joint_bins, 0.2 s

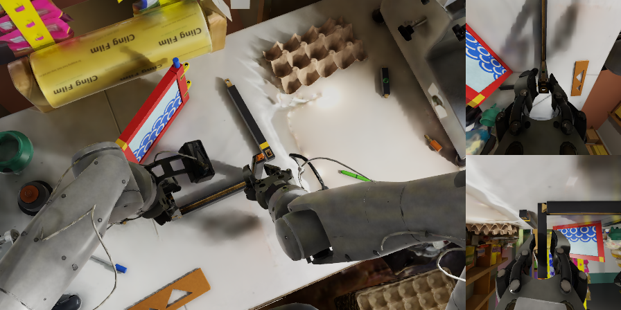R joints 62 -71 -64 -130 -92 -32 23, 437 -152 73, 66 5 -75, -6 100 1, 30. L joints 133 72 -141 -87 -24 -36 -49, 433 32 141, 1 -26 -96, -100 -4 0, 19. Camera 200 2 1063, 28 -12 -95, -39 -92 0

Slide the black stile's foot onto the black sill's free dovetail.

123 127 127 130 128 129 132 66 128 128 128 128 128 128 128 9
